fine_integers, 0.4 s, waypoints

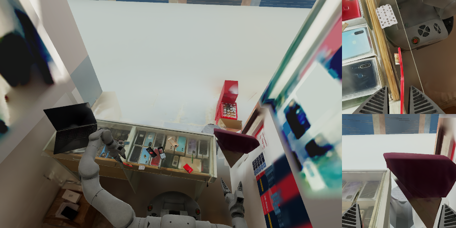R 344 -367 167, 93 -11 -36, -12 -99 0, 119. L 491 448 57, -8 -21 -97, -94 35 0, 31. Camera -76 35 1283, 67 3 -74, 7 -100 2
34365,-36742,16740,25343,-1494,17330,11923,49059,44787,5655,16816,-24206,1967,3130

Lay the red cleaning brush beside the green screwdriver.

34368,-36721,16732,25355,-1497,17329,11923,48309,44796,4400,16879,-24138,1851,3308
